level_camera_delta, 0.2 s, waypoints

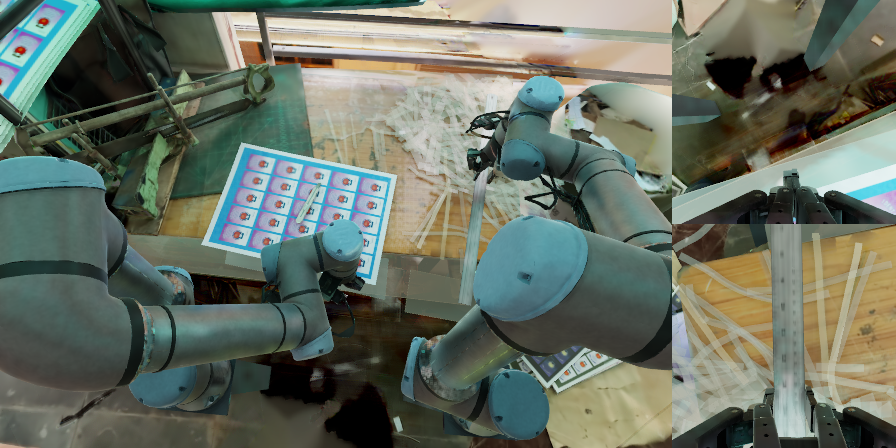R 393 861 494, 0 100 -1, -96 0 28, 31. L 15 951 235, 0 100 0, -86 0 52, 0. Camera 965, 0 92 38, 100 -1 0

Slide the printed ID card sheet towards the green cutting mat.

R500500500500500500470 L521500527500489500500
